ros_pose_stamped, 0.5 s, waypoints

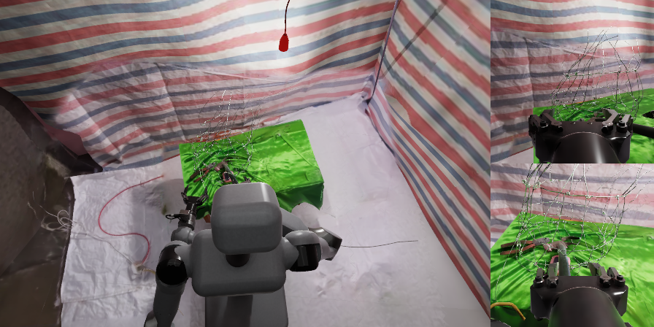R 458 -13 167, 75 22 -62, 30 -95 3, 55. L 416 196 222, 95 -16 -27, -17 -99 0, 88. Camera -135 -31 1480, 46 -2 -89, -8 -100 -2
right_pose: {position: {x: 0.4576, y: -0.0125, z: 0.1670}, orientation: {x: -0.888, y: -0.143, z: -0.433, w: 0.053}}
right_gripper: {position: 0.0553}
left_pose: {position: {x: 0.4158, y: 0.1956, z: 0.2221}, orientation: {x: 0.794, y: -0.068, z: 0.602, w: 0.051}}
left_gripper: {position: 0.0878}

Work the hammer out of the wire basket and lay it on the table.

right_pose: {position: {x: 0.4593, y: -0.0007, z: 0.1510}, orientation: {x: -0.890, y: -0.180, z: -0.417, w: 0.041}}
right_gripper: {position: 0.0549}
